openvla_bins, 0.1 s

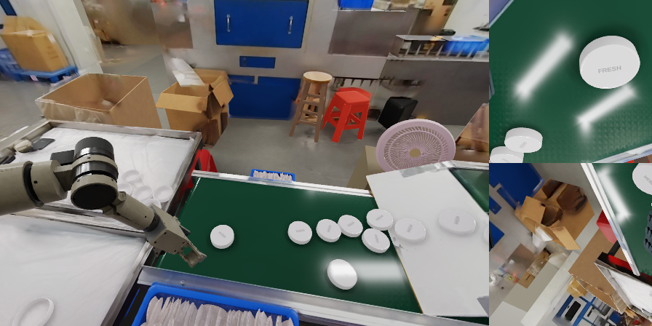R 569 124 464, -32 -10 94, -54 84 -9, 75. L -129 218 554, 29 56 77, -63 -50 60, 76. Base. Head 0 40. Camera 658, 0 -76 -65

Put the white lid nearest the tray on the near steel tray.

128 128 128 128 128 128 255 128 128 128 128 128 128 255 132 128 128 128 128
